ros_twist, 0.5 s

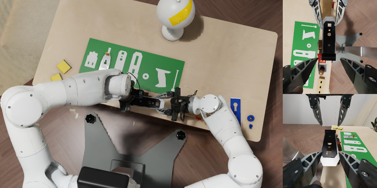R 390 -113 165, -5 86 -51, 100 6 1, 50. L 382 10 208, 1 -17 -99, -100 -6 0, 65. Camera 163 -93 1413, 20 5 -98, 20 -98 -1

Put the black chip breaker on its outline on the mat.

right_twist: {linear: {x: 0.000, y: 0.000, z: 0.000}, angular: {x: 0.00, y: 0.00, z: 0.00}}
right_gripper: {position: 0.038}
left_twist: {linear: {x: -0.002, y: 0.002, z: -0.031}, angular: {x: -0.01, y: -0.02, z: 0.00}}
left_gripper: {position: 0.066}
